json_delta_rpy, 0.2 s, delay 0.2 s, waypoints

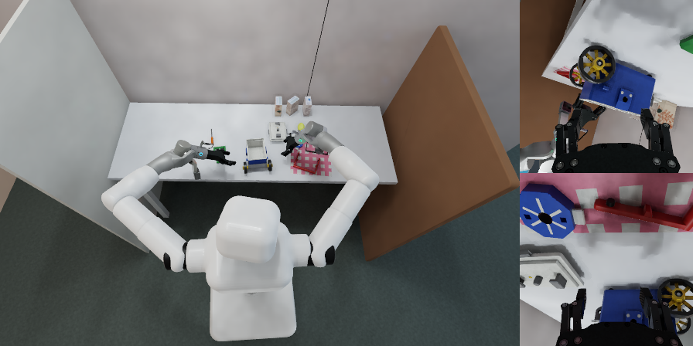R 578 -180 67, 24 42 -87, -96 24 -15, 64. L 499 87 103, 18 -77 -61, 87 42 -27, 70. Camera -180 -25 1245, 46 -2 -89, -3 -100 1

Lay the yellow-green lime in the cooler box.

{"right": {"position": {"x": 28.7, "y": -21.6, "z": 0.9}, "rotation": {"roll": -0.7, "pitch": 0.6, "yaw": -16.3}, "grip": 0.88}, "left": {"position": {"x": 0.2, "y": 1.4, "z": -1.7}, "rotation": {"roll": -1.5, "pitch": 28.0, "yaw": 21.5}}}
